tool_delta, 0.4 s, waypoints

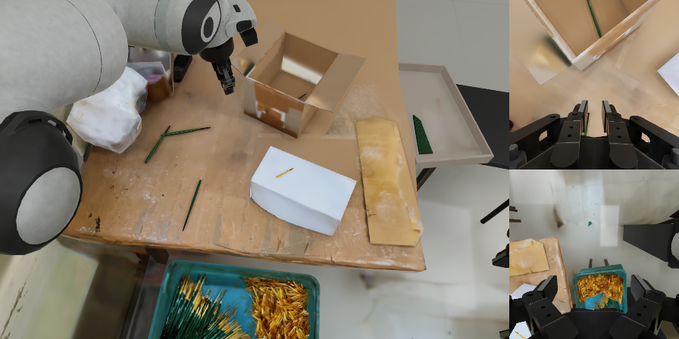R 318 494 105, 1 100 0, -21 0 -98, 85. L -65 649 617, 12 99 6, 35 1 -94, 18. Camera 816, 0 86 51, 100 0 0

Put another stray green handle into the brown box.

L425483576497485513500
